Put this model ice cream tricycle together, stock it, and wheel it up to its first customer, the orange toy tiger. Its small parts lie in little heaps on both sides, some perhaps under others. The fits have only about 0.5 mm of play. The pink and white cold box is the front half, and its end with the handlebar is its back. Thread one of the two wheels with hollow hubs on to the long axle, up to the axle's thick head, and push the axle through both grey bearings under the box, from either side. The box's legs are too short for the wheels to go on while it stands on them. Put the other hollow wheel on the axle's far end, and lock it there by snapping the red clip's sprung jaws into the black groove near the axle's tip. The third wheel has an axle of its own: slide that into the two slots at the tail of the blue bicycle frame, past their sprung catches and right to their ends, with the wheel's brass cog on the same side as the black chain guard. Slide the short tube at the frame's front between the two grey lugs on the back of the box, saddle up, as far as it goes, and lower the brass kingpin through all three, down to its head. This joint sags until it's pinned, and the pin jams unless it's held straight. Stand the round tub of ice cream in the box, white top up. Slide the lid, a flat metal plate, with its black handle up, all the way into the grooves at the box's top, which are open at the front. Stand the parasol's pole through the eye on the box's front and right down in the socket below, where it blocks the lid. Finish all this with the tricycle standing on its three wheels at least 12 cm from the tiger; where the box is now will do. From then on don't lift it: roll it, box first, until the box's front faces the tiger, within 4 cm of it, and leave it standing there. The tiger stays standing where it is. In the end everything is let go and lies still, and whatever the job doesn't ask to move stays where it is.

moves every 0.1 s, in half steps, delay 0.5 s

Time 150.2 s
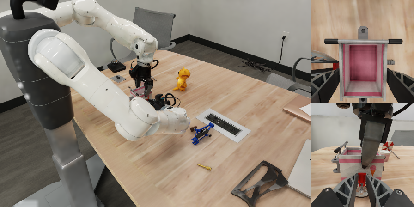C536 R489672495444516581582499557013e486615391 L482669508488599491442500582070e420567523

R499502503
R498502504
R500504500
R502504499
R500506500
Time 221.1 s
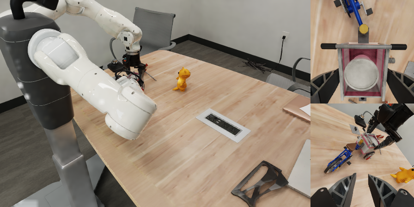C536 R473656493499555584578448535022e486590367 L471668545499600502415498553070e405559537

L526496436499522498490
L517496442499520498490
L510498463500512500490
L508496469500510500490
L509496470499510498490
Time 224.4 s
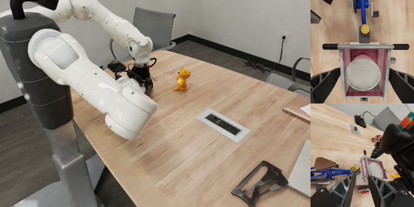C536 R473656493499555584578448535022e486590367 L485669512501600502445499583079e418561525

L487462520500514500500
L468464539498526501500
L481474533500514500500
R502498503498500497500 L477484534500516500500
R503496508498498494500 L464484544500530500500
R500492512 L471482544500522500500
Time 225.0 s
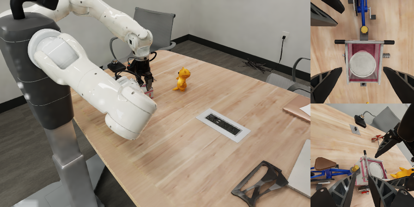C536 R473656493499555584578448535022e486590367 L484661513501600502446499584079e415556526

R502494511498498494500 L471490540498522501500
R504494510497498492500 L465492549500532500500
R501492509 L473494539500520500500
R501494509498500494500 L474502533498520501460
R502494511499498491500 L465508546498532501460
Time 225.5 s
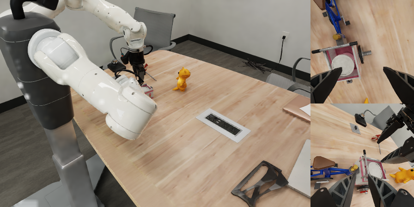C536 R473656493500556583576446536022e486591368 L477655523501600502464499593079e407552533

R498494511 L471508540498520501463e475500513
R501496509500500496500 L470514536501520502482
R504496510497500492500 L467520549503530501493
R500496507 L468520542499520503500e485494507
R498494508498498497500 L468522542499520503500
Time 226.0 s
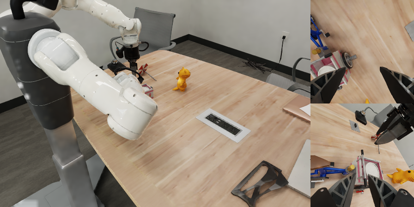C536 R474655495503557582572442538022e486593369 L470654534502600501488499599057e398553540

R499496510497498495500 L468522554503528501500
R499494510498498494500 L470520545500520500500
R500496507498498494500 L468522542500522500500e506480491
R501496509498498494500 L464524551501528502500e510480489
R498496508 L467518552505522504500
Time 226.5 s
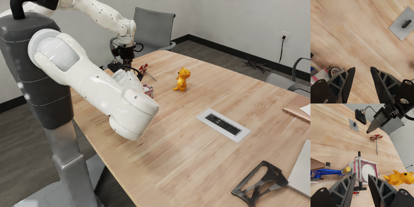C536 R475653497505558581569439539022e487594371 L462658544501600500510500600030e393554543

R498498504 L471520547501522502500
L466526550500528500500
L468522547501520502500
L468520542501520502500
L471522544500524500500
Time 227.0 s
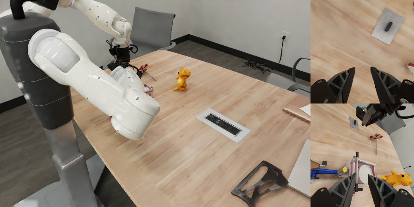C536 R476652499507559580565436541022e488596373 L454664556501600500533499595030e392552543

L469522544501520502500
L481512526501512502500
L484508520500510500500
L485510521500512500500
L482512524501510502500
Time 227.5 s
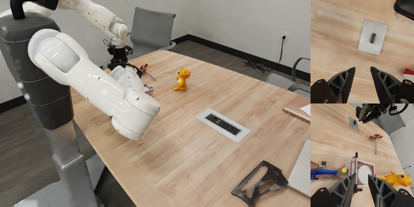C536 R476652499507559580565436542022e488596373 L447669567501600500553499585030e391554544

L487510518501508502500
L488508515500506500500
L491506513500506500500
L490504511
L492504510500504500500
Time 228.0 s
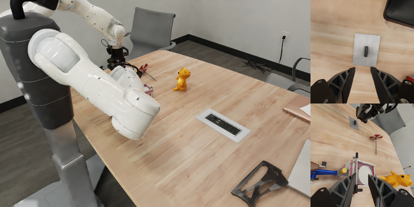C536 R475652499507559580565436542022e488596373 L443673574500600501563499577030e390557545

L492504510500506500500
L490504511501506502500
L494504506
L498502504
hold
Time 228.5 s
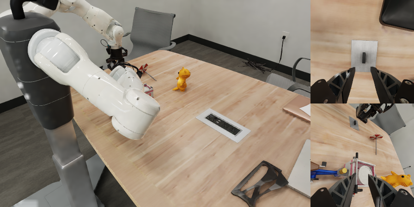C536 R475652499507559580565436542022e488596373 L441674577500600501568499574030e390558546

hold
hold
hold
R498512508499498498500 L500516500
R495522515 L500530500499500503500
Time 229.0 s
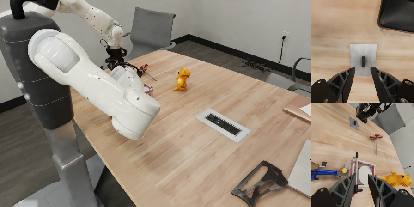C536 R475652499507559580565436542022e488597374 L439675579500600501570499572030e390559546

R501530516 L499538498
R504530517 L502536499
R505526516 L502534499
R504522514 L504530500
R504514510 L504516500
R502508503 L504506500
R503502501502500499478 L504500500499500498471
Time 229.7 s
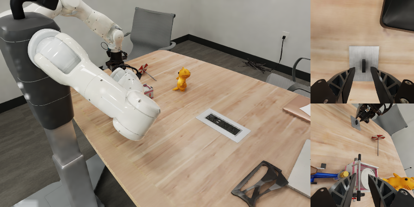C536 R475656502507560580564436543022e488600376 L439681579498600501570501572030e392564546

R503502501502500499478 L504500500499500498471
R502502499500500500489 L502500499499500498485
R503504498 L502500499500500500494
R503504498 L502500499500500500494
L502500499500500500494
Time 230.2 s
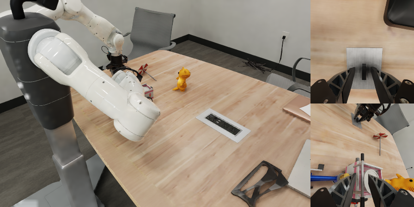C536 R475660505507560580564436543016e488604379 L439686579498600501570501572023e393568546

L502492499
L500482500
L500476500
L498478504
L497484502
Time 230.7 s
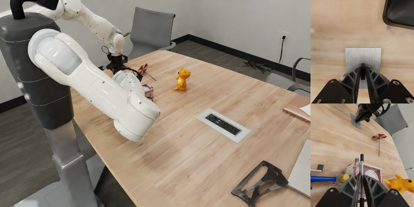C536 R475660505507559581563435542005e488604379 L439686579499600500570501571008e393568546

L495488503
L495488503
L496488505
L496488505
L496488505
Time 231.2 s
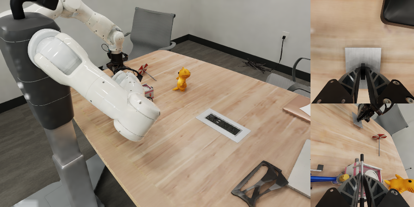C536 R475660505507559581563435542005e488604379 L440682578499600500570501571008e393565546

L496492505
L495498503
L495500503
L496498505
L496498505
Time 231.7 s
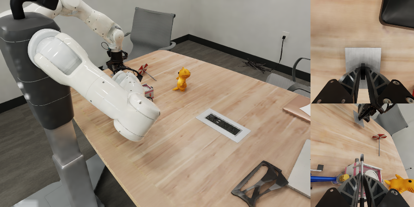C536 R475660505507559581563435542005e488604379 L440679578499600500570501571008e392563546

L496498505
L498500504
hold
hold
L525488491498490494494
L553478483497480488494
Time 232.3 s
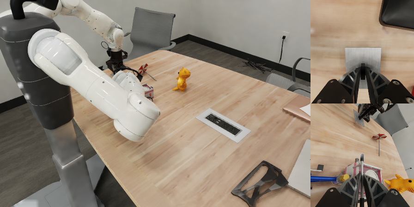C536 R475660505507559581563435542005e488604379 L440679578499600500570501571008e392562546

L567472479496478486494
L566472477494478487494
L570470476496478486494
L567472479496480486494
L566472477496480486494
L569472477496478486494
